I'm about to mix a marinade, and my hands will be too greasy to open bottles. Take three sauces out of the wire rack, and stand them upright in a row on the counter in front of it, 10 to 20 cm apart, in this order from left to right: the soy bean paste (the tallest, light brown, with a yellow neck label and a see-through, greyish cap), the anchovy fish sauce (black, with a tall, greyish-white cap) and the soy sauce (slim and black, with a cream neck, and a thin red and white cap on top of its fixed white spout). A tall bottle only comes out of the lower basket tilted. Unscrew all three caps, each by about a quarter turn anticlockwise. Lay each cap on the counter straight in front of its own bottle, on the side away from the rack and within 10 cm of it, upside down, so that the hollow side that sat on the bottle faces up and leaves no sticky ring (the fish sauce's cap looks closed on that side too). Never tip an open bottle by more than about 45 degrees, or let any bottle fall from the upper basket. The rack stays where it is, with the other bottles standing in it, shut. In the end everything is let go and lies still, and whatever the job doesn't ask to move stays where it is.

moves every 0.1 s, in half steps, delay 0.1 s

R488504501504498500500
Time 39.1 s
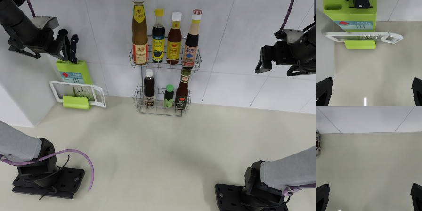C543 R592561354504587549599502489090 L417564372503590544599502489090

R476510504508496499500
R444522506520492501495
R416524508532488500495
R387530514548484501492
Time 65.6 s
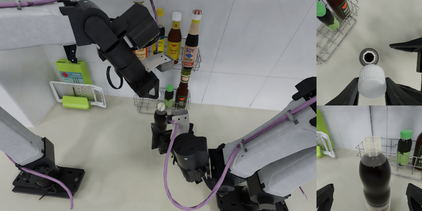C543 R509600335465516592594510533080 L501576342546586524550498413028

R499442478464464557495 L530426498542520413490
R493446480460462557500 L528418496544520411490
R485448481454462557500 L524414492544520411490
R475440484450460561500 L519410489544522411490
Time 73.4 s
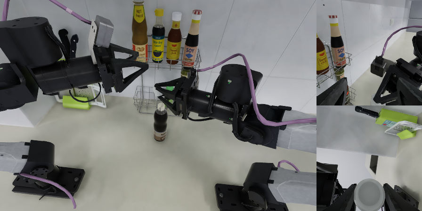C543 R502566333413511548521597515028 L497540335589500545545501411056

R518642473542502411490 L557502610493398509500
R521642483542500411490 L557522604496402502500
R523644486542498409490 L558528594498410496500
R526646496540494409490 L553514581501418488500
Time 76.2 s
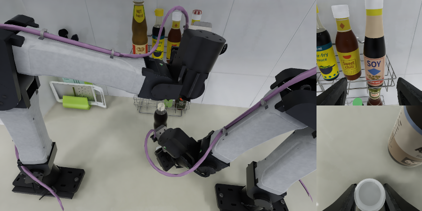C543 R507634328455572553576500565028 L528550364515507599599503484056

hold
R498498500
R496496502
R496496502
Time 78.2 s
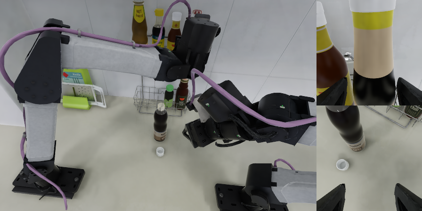C543 R534596327468578554588503547054 L532551386515507599599503485056

R606406519489510487500 L501496508
R594402522493506492500 L501496508
R578410521494500494500 L501496508
R561418520494496496500 L500496506
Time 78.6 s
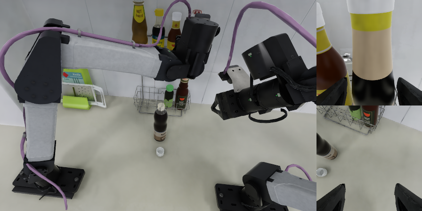C543 R553576334481578560595500531054 L533551387515507599599503484056

R541438513492492499500
R529448510492490503500
R512468503492488503500
R502478500494488504500
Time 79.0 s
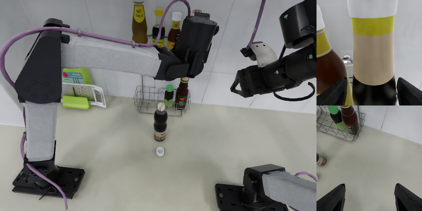C543 R563565339486578561597498526054 L533550387516507598599503484056

R492492495494488504500
R489498493496492504500
R492500495496494504500
R492498497498496504500
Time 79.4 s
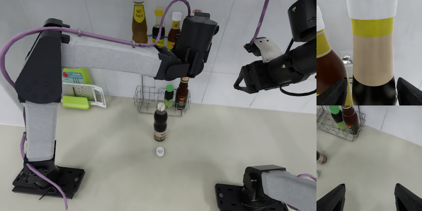C543 R565562339484579559596498528054 L533550388516507598599503484056

R492498499498496506500
R492498499498496506500
R494498498
R494498500
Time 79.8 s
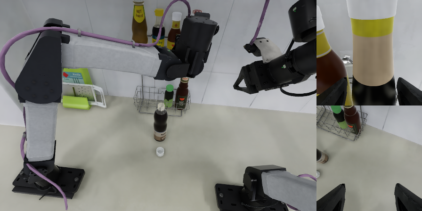C543 R564562339483579558596499529054 L533550388516507598599503484056

R496498500
hold
hold
hold
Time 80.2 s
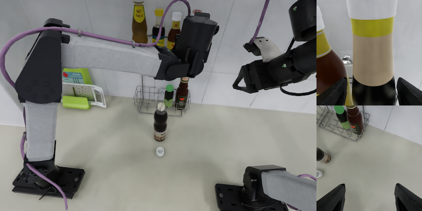C543 R563562339481579558595501531054 L533550388516507598599503484056

hold
L500502500498500500469
L500502500498500500469
L500502500498500500483
L498502500500500500483
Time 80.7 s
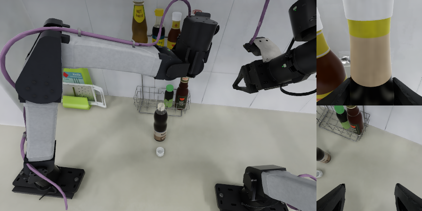C543 R563562339481579558595501531054 L533550387517507598599503483043

L498502500500500500483
L498488504
L498474506
L501440512
L499406518
L493380515503498492490
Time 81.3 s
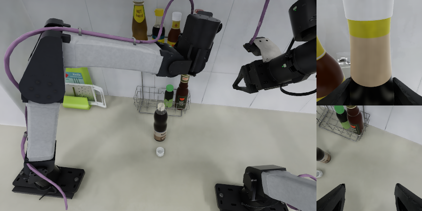C543 R563562339481579558595501531054 L535550388517510598598507483043

L486362507505498488490
L482376499507498485490
L484402497505498486490
L486440497503498490490
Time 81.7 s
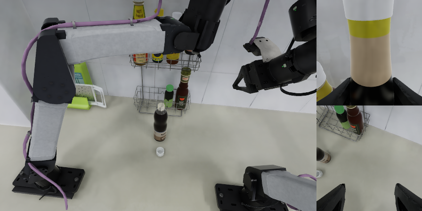C543 R563562339481579558595501531054 L535537390517510598598507483043

L488462499503498492490
L488466499505498490490
L488458499507498485490
L488452499509498483490
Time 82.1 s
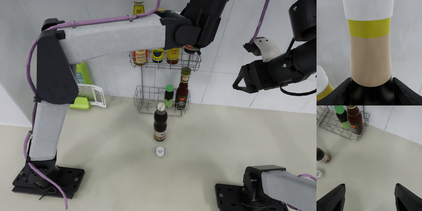C543 R563562339481579558595501531054 L535535390516512598598510483043

L486450497509498481490
L488450499509498481490
L488454499507498484490
L488458497507498485490
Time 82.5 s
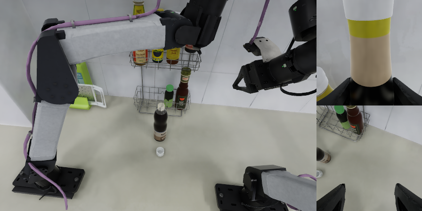C543 R563562339481579558595501531054 L535535390516511598598509483043

L486464497505498490490
L486468497503498492490
L486472497504498494490
L486476497
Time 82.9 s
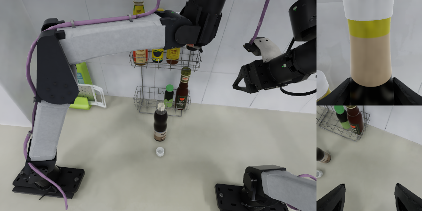C543 R563562339481579558595501531054 L536533391517509598598505483043

L488478497
L492486497
L498496498
L502506500
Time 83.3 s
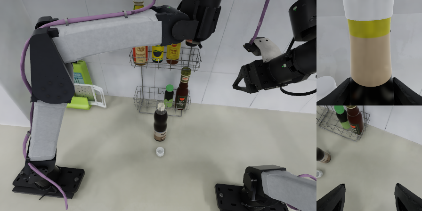C543 R563562339481579558595501531054 L533529390516507599599502484043

L506510502
L506512502
L506510502
L506510502
L506510502
L506510502
L506510502
L506510502
L505506488
L502502476
L500496438498506502490
L494490404498510502490
L488490356498524502490
